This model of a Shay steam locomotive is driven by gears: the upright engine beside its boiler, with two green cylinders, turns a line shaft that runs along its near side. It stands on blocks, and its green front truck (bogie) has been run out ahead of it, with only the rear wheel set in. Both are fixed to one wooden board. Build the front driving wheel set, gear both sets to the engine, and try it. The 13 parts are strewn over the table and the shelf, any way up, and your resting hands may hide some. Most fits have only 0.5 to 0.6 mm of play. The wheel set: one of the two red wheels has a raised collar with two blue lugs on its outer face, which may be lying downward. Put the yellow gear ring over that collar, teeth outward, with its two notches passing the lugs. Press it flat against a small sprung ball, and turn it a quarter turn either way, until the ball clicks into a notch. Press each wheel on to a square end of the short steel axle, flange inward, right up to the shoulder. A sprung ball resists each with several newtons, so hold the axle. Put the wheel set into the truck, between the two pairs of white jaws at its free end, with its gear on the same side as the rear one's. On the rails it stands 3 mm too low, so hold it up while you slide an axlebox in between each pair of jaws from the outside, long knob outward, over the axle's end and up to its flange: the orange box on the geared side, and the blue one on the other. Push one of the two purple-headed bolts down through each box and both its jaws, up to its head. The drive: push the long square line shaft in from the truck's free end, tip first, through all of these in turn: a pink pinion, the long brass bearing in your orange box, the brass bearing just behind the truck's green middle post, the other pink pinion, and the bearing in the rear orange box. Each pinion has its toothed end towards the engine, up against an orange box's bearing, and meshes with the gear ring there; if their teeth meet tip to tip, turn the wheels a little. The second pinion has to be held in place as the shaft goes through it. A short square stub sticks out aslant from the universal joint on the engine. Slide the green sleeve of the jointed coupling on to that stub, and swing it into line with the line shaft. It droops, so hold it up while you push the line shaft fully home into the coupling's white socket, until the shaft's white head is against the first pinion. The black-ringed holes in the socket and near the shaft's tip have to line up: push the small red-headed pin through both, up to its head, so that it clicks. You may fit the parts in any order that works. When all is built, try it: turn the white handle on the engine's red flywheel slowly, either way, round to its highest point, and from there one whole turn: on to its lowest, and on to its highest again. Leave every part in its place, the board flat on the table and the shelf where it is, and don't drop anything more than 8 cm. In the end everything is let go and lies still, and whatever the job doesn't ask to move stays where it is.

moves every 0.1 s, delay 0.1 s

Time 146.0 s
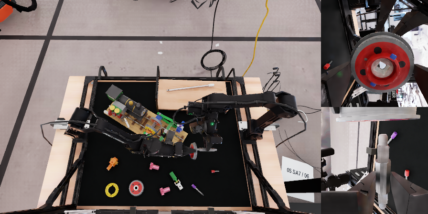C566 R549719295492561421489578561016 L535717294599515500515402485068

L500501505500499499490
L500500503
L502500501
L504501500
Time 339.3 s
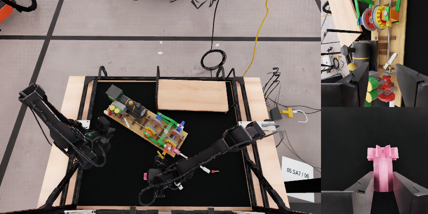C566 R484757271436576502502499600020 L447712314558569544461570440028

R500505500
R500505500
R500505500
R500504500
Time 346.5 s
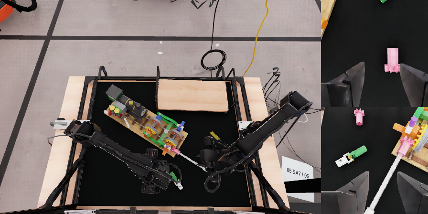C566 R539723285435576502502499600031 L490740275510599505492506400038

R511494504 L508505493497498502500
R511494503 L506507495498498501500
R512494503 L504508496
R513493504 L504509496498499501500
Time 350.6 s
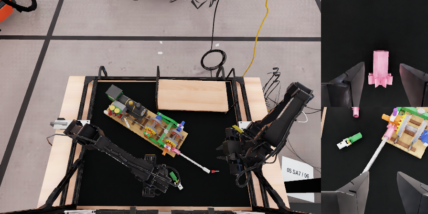C566 R558712291436577502502499600031 L486755271507600499497500400038

L495513500
L496509500
L499508500
L501509500
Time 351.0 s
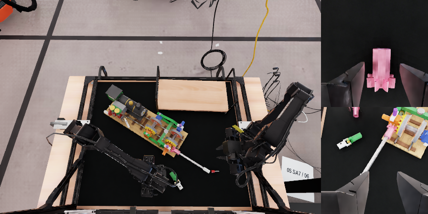C566 R558712291436577502502499600031 L485759271507600499497500400038

L501510500
L500506500
hold
L501499499499500500471
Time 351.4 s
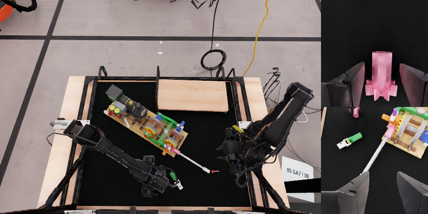C566 R558712291436577502502499600031 L485762271507600499497500400038

L500499500499500500471
L501500500500500500482
L501500500500500500491
L500499499500500500491
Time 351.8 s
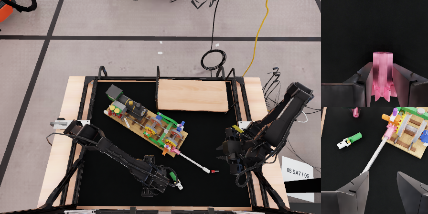C566 R558712291436577502502499600031 L485762271507600499498499400020

L500500500500500500491
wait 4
L500494500
L499488500
L500484500
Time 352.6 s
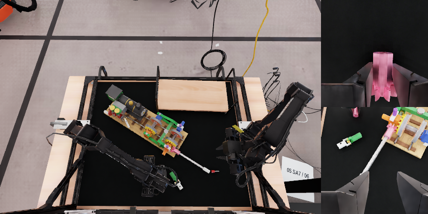C566 R558712291436577502502499600031 L485760271507600499498499400020

L500489500
L500489500
L500487500
L501484500
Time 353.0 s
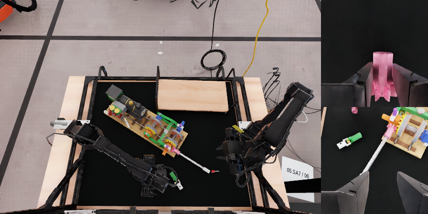C566 R558712291436577502502499600031 L485755271507600499497499400020

L500489500
L501495500
hold
hold
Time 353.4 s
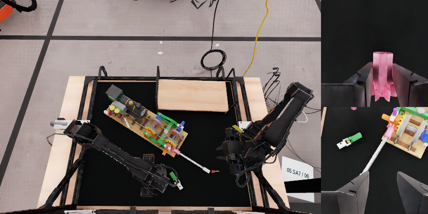C566 R558712291436577502502499600031 L485753271507600499498499400020

hold
R500505498500503500500 L501499504502501499490
R500511495500505500500 L501499507504503498490
R499514494500506500500 L501500509505504497490
R500514494500506500500 L500500509505504497490
R500514493500507500500 L500499509505504497490
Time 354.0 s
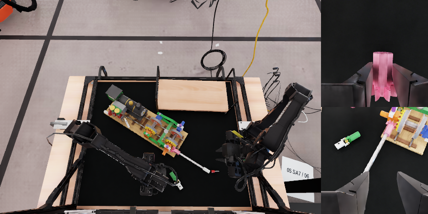C566 R557716289436577507510499600031 L485753274510599504493505400020

R500511495500506500500 L500499507504503498490
R499511495500505500500 L501499506503502498490
R499512495500506500500 L501499507504503498490
R500514494500506500500 L501499508505503497490
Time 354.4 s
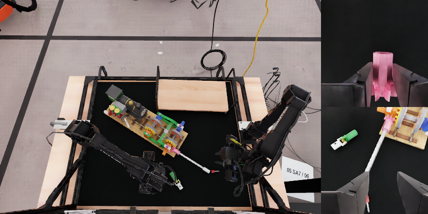C566 R557721286437577513518499598031 L485752277513599509489510401020

R500514494500507500500 L500499508505503497490
R500514493500506499500 L500500508504503498490
R500513494500506500500 L500499508504504498490
R500510495500505500500 L500499506503503498490
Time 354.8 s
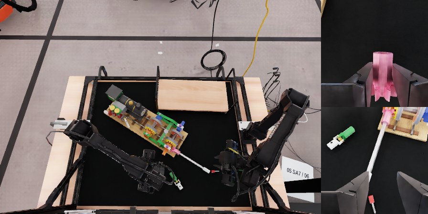C566 R557726284438577517526499597031 L485752279516598513485516402020

R499510495500505500500 L501499506503502498490
R500512494500506500500 L501498506504503498490
R500513493500506500500 L501498508505503497490
R500513493499507500500 L501499508504503497490
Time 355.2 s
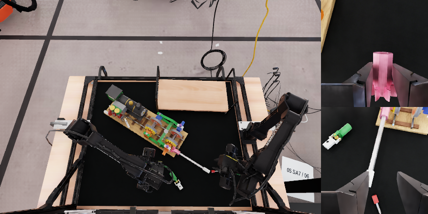C566 R557731282440577523534499594031 L486752283520596518481522404020

R499513494500506500500 L500499507504503498490
R499513493500506500500 L500499507504504498490
R500510495500505500500 L500499506503503498490
R500510495499505500500 L500499506504503498490
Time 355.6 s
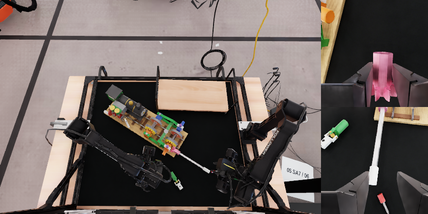C566 R557735280442577527541499591031 L486752285524595521478527406020

R500512494500506500500 L501499508505503497490
R500514493500506500500 L501499509505504497490
R499514493500507500500 L501499509505504497490
R500513494500507500500 L501498509505504497490
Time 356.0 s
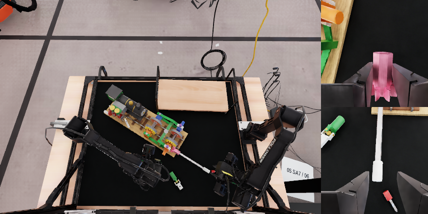C566 R557741277445577532549499587031 L486751289529592526474534409020

R500510494500505500500 L500499507504503498490
R500506497 L500499510506504497490
R500502500 L501499513507505496490
L501497516509506495490
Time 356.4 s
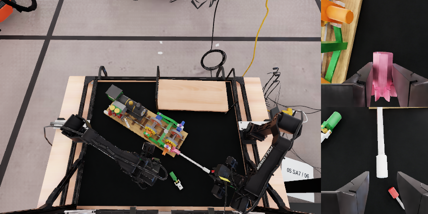C566 R557743275446576535554499584031 L486751293534588531471542414020

L501498510506504497490
L500499511506504497490
L501498513507505496490
L500499515508506496490
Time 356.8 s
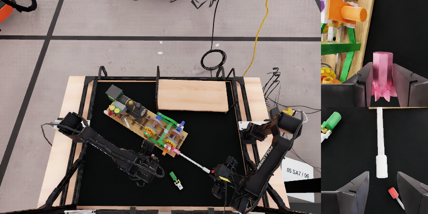C566 R557743276446576535554499584031 L487750298541583537467551421020

L501498511506505497490
L501498510505504497490
L501499509506504497490
L500500510506504497490
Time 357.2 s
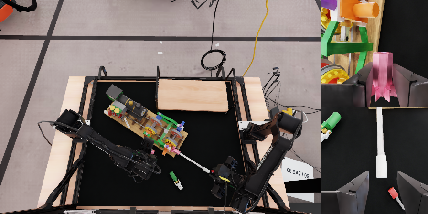C566 R557743276446576535554499584031 L487750301547579540465558426020

L500499509505504498490
L501498508504503498490
L501498506503502498490
L501499506503502498490
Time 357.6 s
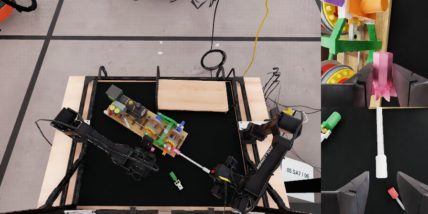C566 R557743276446576535554499584031 L487749305551575542463563432020

L501500506502502499490
L502501506502502499490
L501500505
L501500504502501499490
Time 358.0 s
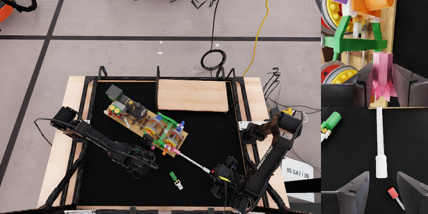C566 R557743276446576535554499584031 L488750307553573542462566435020

L501500504
L501500505502501499490
L502500505502501499490
L502500504502502499490
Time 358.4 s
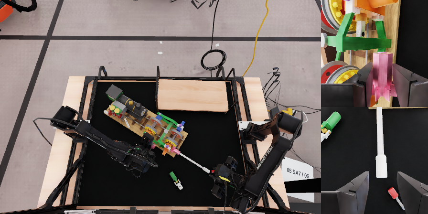C566 R557743276446576535554499584031 L488750309555572543462567437020

L501500505
L501500505502501499490
L501500505
L501499504502501499490
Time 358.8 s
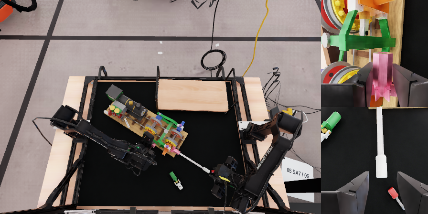C566 R557743276446576535554499584031 L489750311556570544462569439020

L500500502
hold
hold
hold
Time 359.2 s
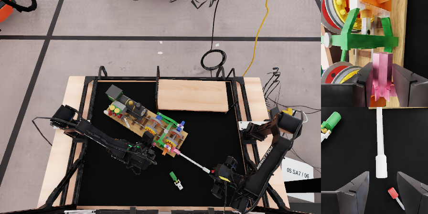C566 R557743276446576535554499584031 L489750311557569545461570440020

R500501501494500503500
R501501502489499506500
R502502502490500506500
R502502501490500507500
R502501501489500508500
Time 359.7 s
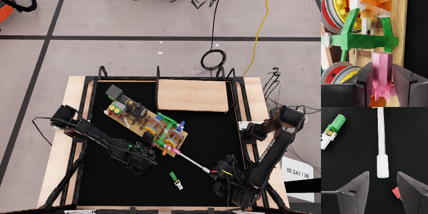C566 R558744276441576526553513584031 L489750311557569545461570440020

R502501502490500507500
R502501502489500507500
R502502502488500508500
R501501502490500507500
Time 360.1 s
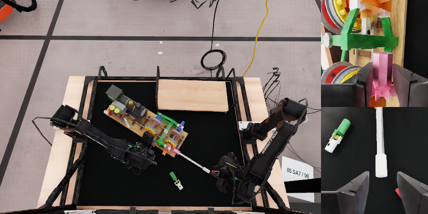C566 R559745277432572513550533580031 L489750311557569545461570440020

R501501502490499506500
R502501502489499507500
R502502502490500506500
R501500501495500503500
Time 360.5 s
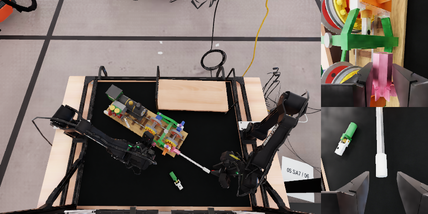C566 R559745278426567504546547575031 L489750311557569545461570440020

hold
hold
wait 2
R497503500
R495505500
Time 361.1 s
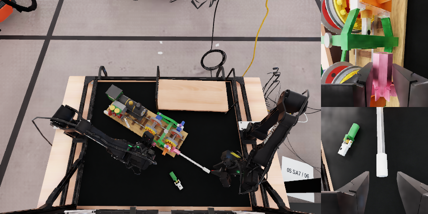C566 R559745278425566502546550574031 L489750311557569545462570440020

R494505500
R495505500
R496504500
R497504500
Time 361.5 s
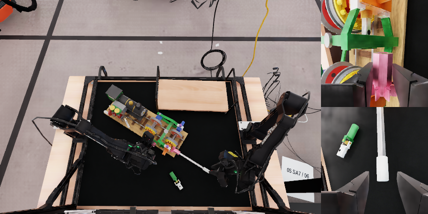C566 R557747278425566502545550574031 L489750311557569545462570440020

R496503500
R496503500
R496504500
R497504500
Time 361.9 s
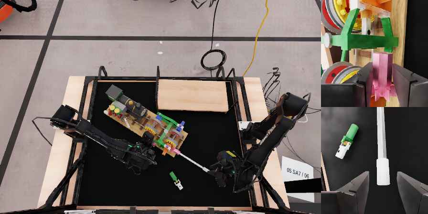C566 R555748278425566502546550574031 L489750311557569545462570440020

R497504500500500501500
R497504500
R498503501
R498502501
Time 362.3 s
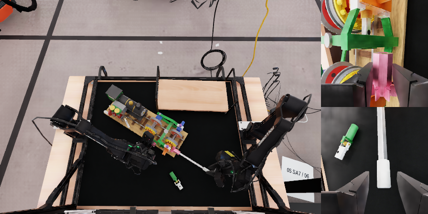C566 R554749278424565502545551573031 L489750311557569545462570440020

R497503500
R497503500
R496503499
R497504500
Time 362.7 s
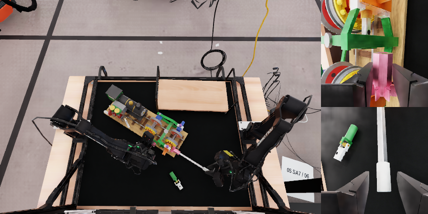C566 R553750278424565502545551574031 L489750311557569545462570440020

R498502500
hold
R501501500500500500476
R501500499500500500476
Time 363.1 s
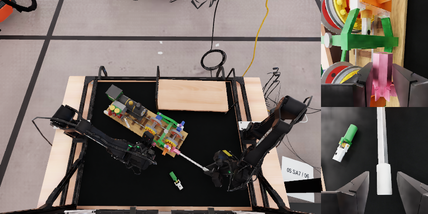C566 R552751278424565502545550574026 L489750311557569545462570440020

R500500500500500500487
R499500500500500500493
R500500500500500500493
R500500500500500500493
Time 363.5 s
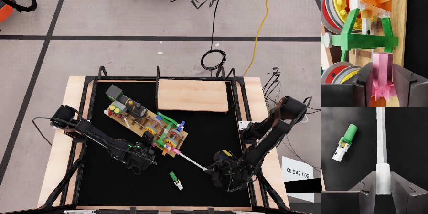C566 R552751278424565502545550574015 L489750311557569545462570440020

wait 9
R500499500505500496490
R500497500510501492490
R499496500512501491490
R500498500512500491490
R500500499513500492490
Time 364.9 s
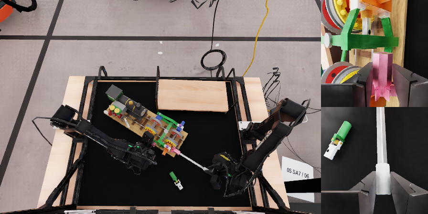C566 R552750279431572511550535579015 L489750311557569545462570440020

R500500499513500492490
R500500500513500492490
R499499500513500492490
R499500500512500492490
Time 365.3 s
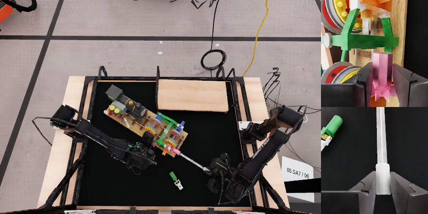C566 R552750279441576527553511584015 L489750311557569545462570440020

R500500500512500492490
R500499499507500496490
hold
hold
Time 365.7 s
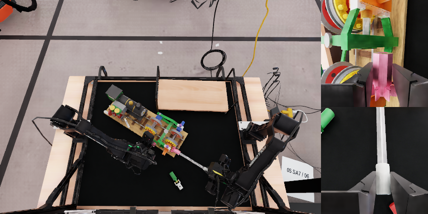C566 R553750279446577535553498585015 L489750311557569545462570440020

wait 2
L502502501
L503503501
L502502501
hold
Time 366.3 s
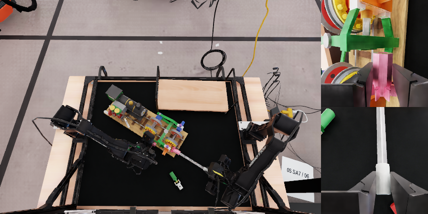C566 R553750279446577535553499585015 L490750312557569545462570440020

hold
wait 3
L502501502
L503501503
L502501504
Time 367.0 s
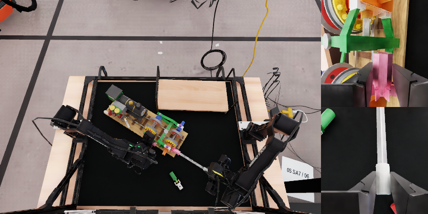C566 R553750279446577535553499585015 L490750312557569545462570440020

L501500503
L501501503
L502500503
L502500504
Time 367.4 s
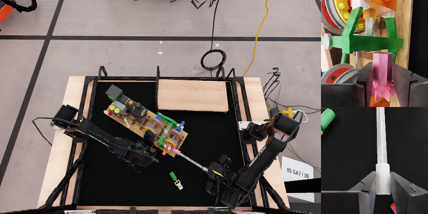C566 R553750279446577535553499585015 L491751313557569545462570440020

L502500503
L502500503
L502500504
L502500503
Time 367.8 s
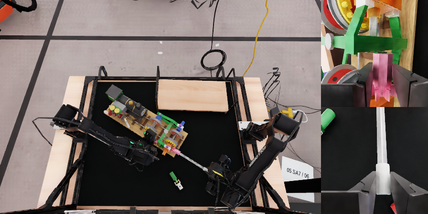C566 R553750279446577535553499585015 L492751315557569544462570440020

hold
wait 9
L501500502
L502500504
L503500504
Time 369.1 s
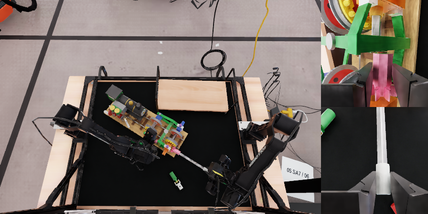C566 R553750279446577535553499585015 L492751316557569545462570440020

L503499503
L503499502
L503499504
L502500503
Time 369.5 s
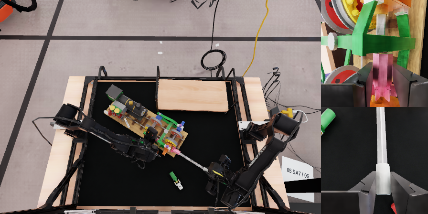C566 R553750279446577535553499585015 L493751317557569544462570440020

L501500501
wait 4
R498500501
R497500503
R496499502
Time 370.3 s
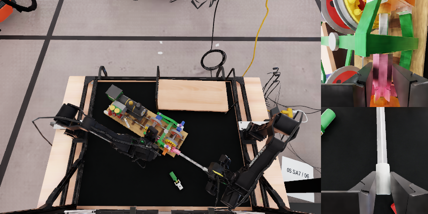C566 R552750279446577535553499585015 L494751318557569544462570440020

R495499502
R495499503 L500499500
R496499502500501499490
R496500503
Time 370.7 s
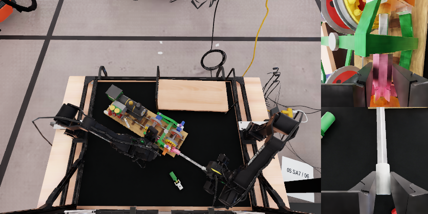C566 R550750280446577535553499585015 L494751318557569544461570440020

R496500503
R496500503
R497500501
hold
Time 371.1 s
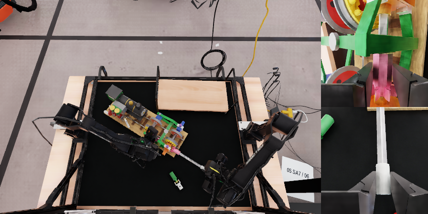C566 R549750281447577535554498584015 L494751318557569544462570440020

R499499500
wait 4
R496500503
R493500505
R492500506
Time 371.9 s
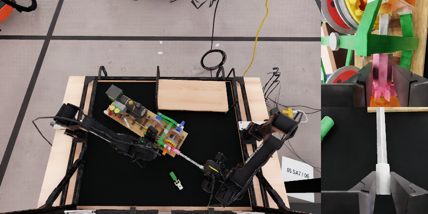C566 R547750282447577535554499584015 L494751318557569544462570440020

R495500504
R495501504
R494501504
R494501505
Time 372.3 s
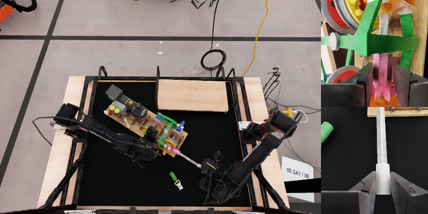C566 R545750283447577535554499584015 L494750318557569544462570440020

R495500503
R496500503
R496500503
R496500502
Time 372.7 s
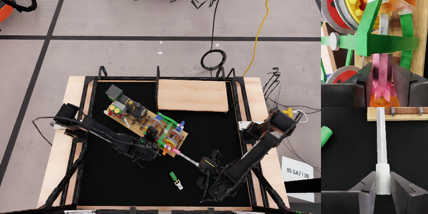C566 R543750284447577535554498584015 L494750318557569544462570440020

R496501503
R495500503
R495500504
R495500504
